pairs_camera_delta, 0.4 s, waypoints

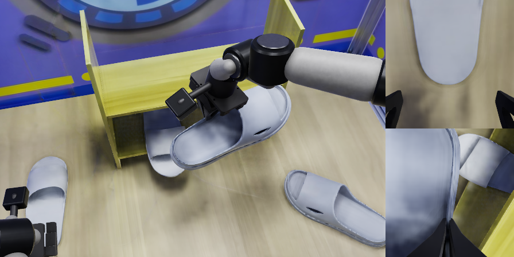R 33 -28 811, -18 56 81, -58 -72 37, 3. L -347 248 868, -3 27 96, 99 -12 6, 89. Camera 941, 0 -55 -84

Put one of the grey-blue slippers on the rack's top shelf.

R: position x=-31 y=-75 z=+21 rotation rx=+1.4 ry=+10.3 rz=+26.8 grip=-3 | L: position x=-1 y=-1 z=+0 rotation rx=+0.3 ry=-0.3 rz=+0.5 grip=+1
